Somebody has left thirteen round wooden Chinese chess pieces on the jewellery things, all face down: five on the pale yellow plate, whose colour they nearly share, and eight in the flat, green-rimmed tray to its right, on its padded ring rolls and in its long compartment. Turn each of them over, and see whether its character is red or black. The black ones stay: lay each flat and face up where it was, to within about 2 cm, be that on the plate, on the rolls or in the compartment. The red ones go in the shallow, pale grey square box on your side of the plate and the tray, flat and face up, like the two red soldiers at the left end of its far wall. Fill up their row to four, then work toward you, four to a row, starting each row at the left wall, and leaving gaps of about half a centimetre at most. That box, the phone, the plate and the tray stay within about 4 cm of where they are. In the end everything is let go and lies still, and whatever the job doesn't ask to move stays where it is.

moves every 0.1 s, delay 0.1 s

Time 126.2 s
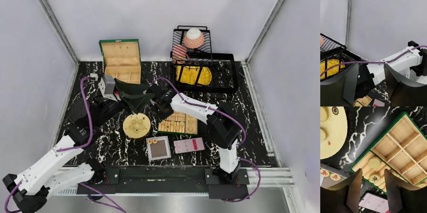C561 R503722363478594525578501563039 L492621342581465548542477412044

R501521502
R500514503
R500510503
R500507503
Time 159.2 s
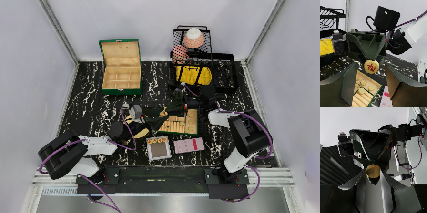C561 R505678349401497489500598478024 L505672348581465547542478412048

hold
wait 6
L500502500500500501468
L500502500499500501468
L500501500500500501477
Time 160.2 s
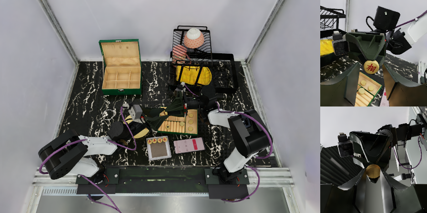C561 R505678349401497489500598478024 L505672348581465547541478412024

L500501501500500501492
L500501500499500501492
L500501500499500501492
R500500500500500500521
R500500500500500500521
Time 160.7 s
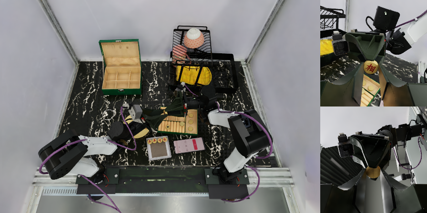C561 R505678349401497489500598478026 L505672348581465547542478412024

R500500500500500500518
L499497500
L499495499
L499494499502500498490
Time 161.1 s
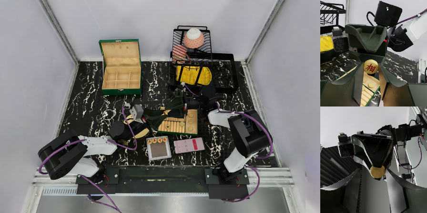C561 R505678349401497489500598478044 L506674348582468548542477412024

L499495500
R507500504 L497495498
R515501507 L494495497
R525503513500500499500 L491496495
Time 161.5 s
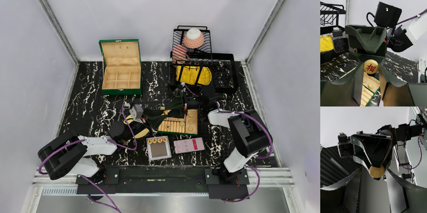C561 R506678348401498488500597478044 L505673348582467547542477412024

R534504517501500498500 L487500493501500501490
R531508515507498491500 L486517487501501513490
R523512510512496484500 L485535483500502524490
R517518505521492472507 L484559477499503542490
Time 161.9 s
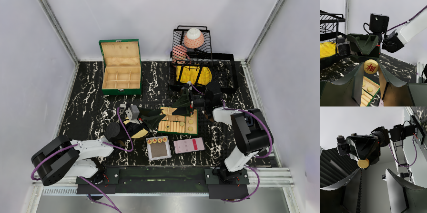C561 R514682356400503491505597478044 L502668344582465545542482411024

R518527497529490461507 L484582473498504556490
R524539495537488447505 L484603470497504568490
R529551494544486434500 L484612467496505574490
R535563491548483422489 L479615465497505578490
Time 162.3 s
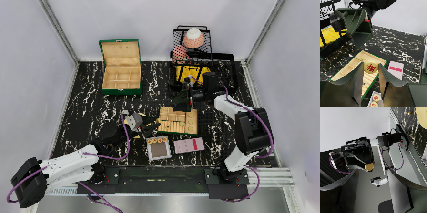C561 R513685361402519495519598494051 L500680335591500541541504409024

R541572486550480412488 L469613467499503578490
R547573483548478409491 L463601475500501571490
R553566489544480415500 L461588484501500562490
R553550501538487431500 L465571495501498549490
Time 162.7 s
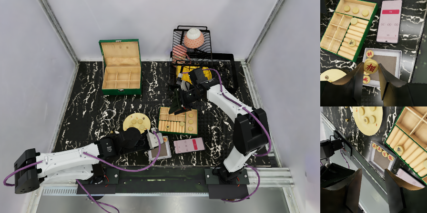C561 R517705356439579501574556537040 L498707324575557534524525406024

R546531514535492447500 L471556502500497537490
R537523518527498465500 L480539505500497525490
R526520519520501478500 L486528506499497517490
R515515519515502490500 L490518504500498511490
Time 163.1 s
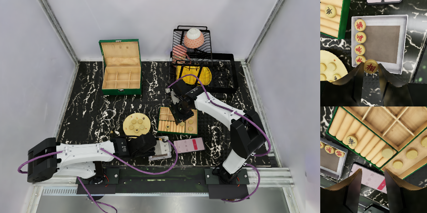C561 R527717356478596516583510554040 L493721324554577534517530406024

R507511518512502496500 L493511503500499507490
R501504516510502500500 L494508502500499506490
R499499514508502501500 L494507502500499505490
R497495513507502501500 L494507501500499505490
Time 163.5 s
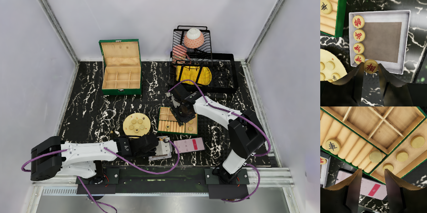C561 R529722357482596522584503555040 L493722325553577535517531406024

R498494511506502501500 L493508501500499505490
R498494509505502501500 L493508501500499505490
R498495509505502501500 L495505501500499503490
R498495507504502501500 L497503500
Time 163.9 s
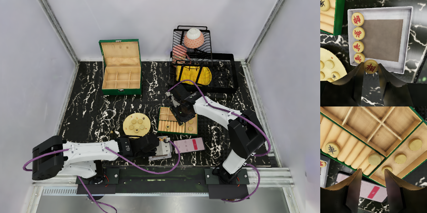C561 R529721359482596524584502554040 L492723325550579535516531406024

R499495505503501501500
R499496503
R499496502
R499496501
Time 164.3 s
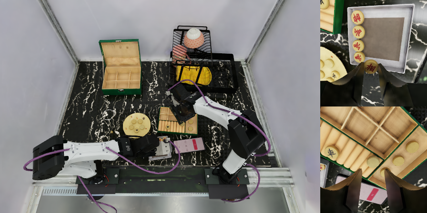C561 R529721360482595526584501554040 L492724325549580535516531406024

R499496501
R499496501
R499497501
R499497501
R500497501
R500498500
hold
